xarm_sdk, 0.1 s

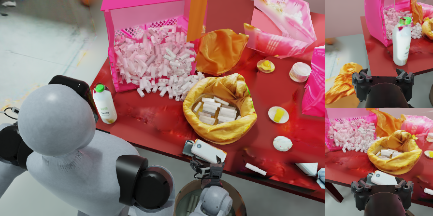R 302 -326 145, 79 21 -57, 25 -97 -2, 90. L 294 337 144, 78 -19 -59, -24 -97 -2, 90. Camera -252 -310 1275, 53 17 -83, 31 -95 1
right.set_servo_cartesian([302.0, -326.3, 144.8, -178.3, -55.2, 13.1])
right.set_gripper_position(850)
left.set_servo_cartesian([294.5, 337.4, 143.8, -178.4, -53.6, -15.4])
left.set_gripper_position(850)

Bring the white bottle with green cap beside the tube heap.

left.set_servo_cartesian([298.7, 332.0, 154.2, -178.6, -53.5, -18.4])
